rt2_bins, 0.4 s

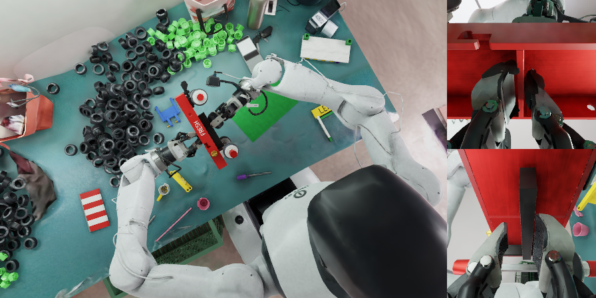R 422 104 311, -25 97 -5, 30 3 -95, 25. L 409 154 303, 5 -100 -1, 95 5 31, 5. Camera 296 130 1265, 4 -2 -100, -48 -88 0

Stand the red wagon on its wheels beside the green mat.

0 132 113 129 128 128 128 204 128 128 126 129 129 128 255
